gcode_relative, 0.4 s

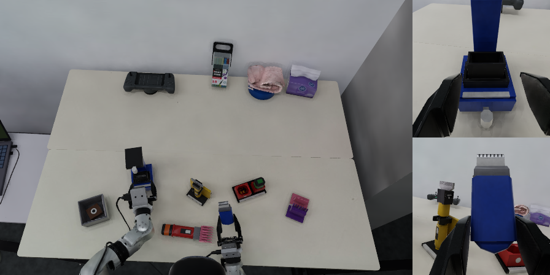R 265 -75 115, 92 19 35, 13 -97 18, 40. L 376 214 76, 95 18 -26, 20 -98 2, 58. Camera 26 -6 1099, 47 1 -88, 4 -100 1

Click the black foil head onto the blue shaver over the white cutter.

T1 G91 G1 X0.0 Y0.0 Z0.0 A0.0 B0.0 C0.0 S0.0
T2 G91 G1 X0.9 Y-1.3 Z2.1 A-0.6 B0.0 C0.2 S59.0
